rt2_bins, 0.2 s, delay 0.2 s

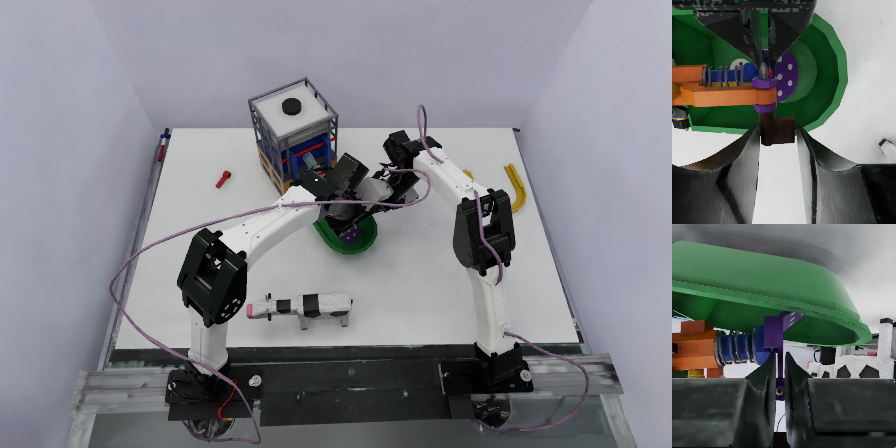R 384 -36 106, -12 51 -85, -86 -49 -17, 5. L 340 10 143, 35 -35 -87, -86 -50 -15, 30. Camera -169 60 981, 52 -3 -86, -3 -100 2

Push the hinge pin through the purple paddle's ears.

0 128 129 128 126 128 128 202 128 128 129 127 127 128 255
